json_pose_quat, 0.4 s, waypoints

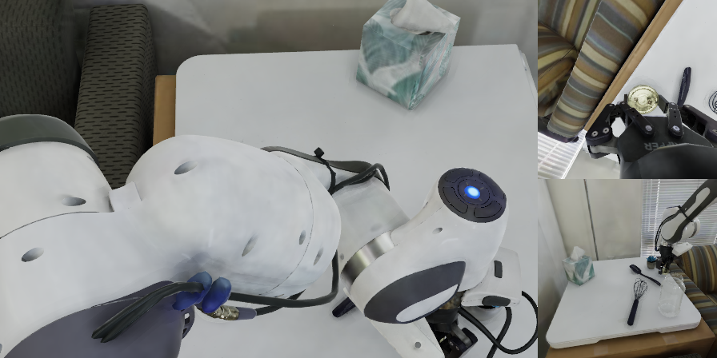R 683 -121 29, 0 -1 -100, 0 100 -1, 66. Camera 272 -341 1002, 34 46 -82, 81 -59 0
{"arm": {"position": [0.683, -0.121, 0.029], "rotation": [0.001, 0.001, 1.000, -0.003], "gripper": 0.066}}

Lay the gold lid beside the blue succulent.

{"arm": {"position": [0.688, -0.122, 0.014], "rotation": [0.005, 0.011, 1.000, -0.016], "gripper": 0.026}}
